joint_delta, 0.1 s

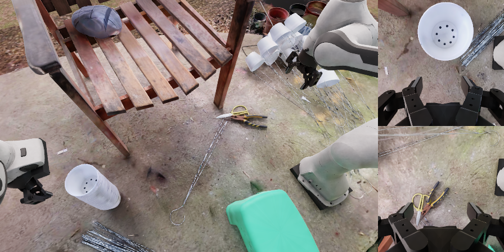R joints 0 -41 1 -155 1 113 46, 327 -483 318, 0 0 -100, -100 2 0, 85. L joints -3 -42 -2 -149 0 107 44, 331 459 360, 0 1 -100, -100 6 0, 62. Camera 18 156 969, 42 -22 -88, -45 -89 0

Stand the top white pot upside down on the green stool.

L475489473506471481473500
